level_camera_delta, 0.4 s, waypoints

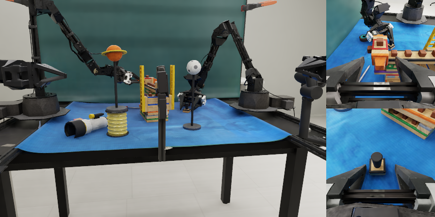R 120 256 1130, -42 50 -76, -88 -2 47, 52. L -109 111 1095, 92 24 32, 33 -1 -94, 55. Camera 274, 0 22 98, 100 0 0

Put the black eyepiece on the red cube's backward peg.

R501502492498499498499 L502502501501500500501
